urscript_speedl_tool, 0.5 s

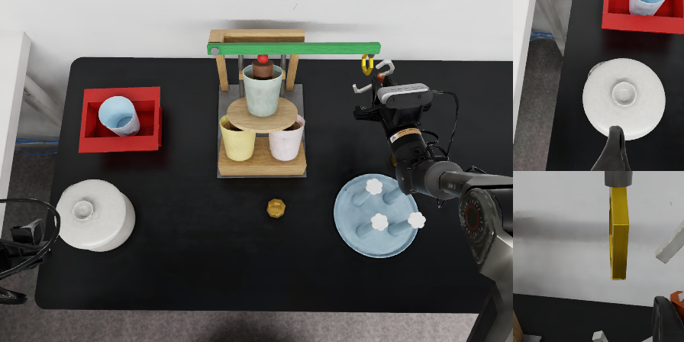R 250 706 394, -14 26 96, 99 3 14, 14. L -321 532 74, -5 83 55, 100 0 10, 57. Camera 859, 0 96 28, 100 0 0

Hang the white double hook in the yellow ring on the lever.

speedl(in_tool([0.003, -0.036, 0.009, -0.05, -0.02, 0.03]), a=5) # right
rq_move(255) # right
speedl(in_tool([0.000, 0.000, 0.000, 0.00, 0.00, 0.00]), a=5) # left
rq_move(107) # left
